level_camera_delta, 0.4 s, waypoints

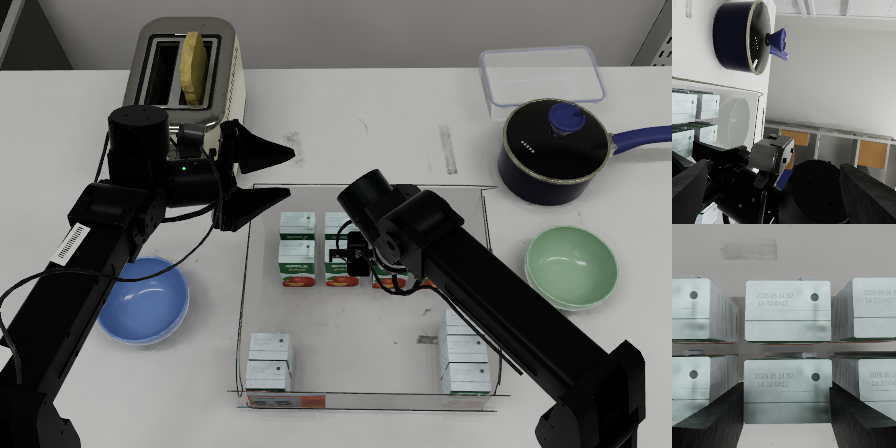R 70 817 415, 2 92 40, 100 -2 -2, 50. L -74 659 451, 93 26 27, 23 -97 12, 74. Camera 898, -1 87 50, 100 1 0

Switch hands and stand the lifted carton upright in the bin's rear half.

R500502502501500501515 L500500500500500500501
